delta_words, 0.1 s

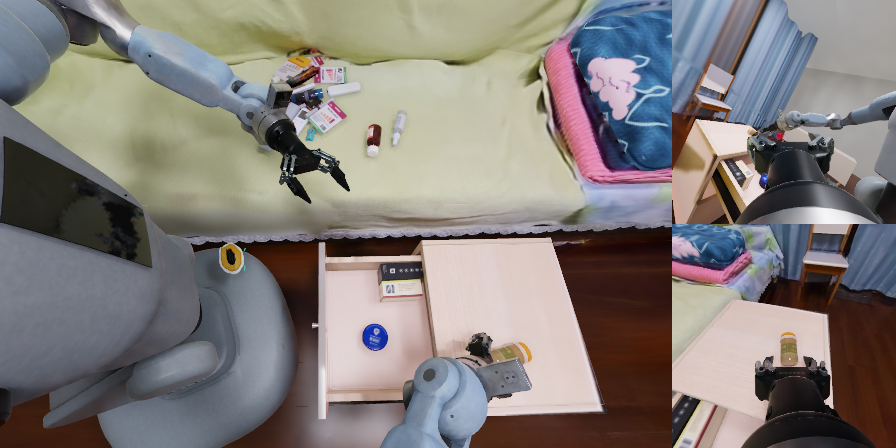R 337 709 2, 62 77 16, 25 0 -97, 71. L -14 509 284, 57 -4 -82, -75 -43 -50, 94. Camera 1082, -1 91 41, 100 1 0

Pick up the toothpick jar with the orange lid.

R right 2 down 1 near 1 close 41 L right 0 tipaway 0 open 1
